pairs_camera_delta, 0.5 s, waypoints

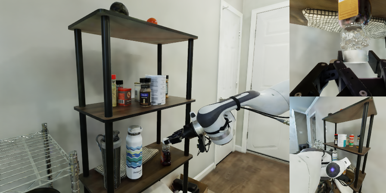R 124 239 888, -80 46 39, -37 14 -92, 47. Camera 514, 0 -99 -16

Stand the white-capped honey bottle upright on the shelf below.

position x=+23 y=-7 z=-13 rotation rx=+0.1 ry=+0.0 rz=+0.0 grip=+41
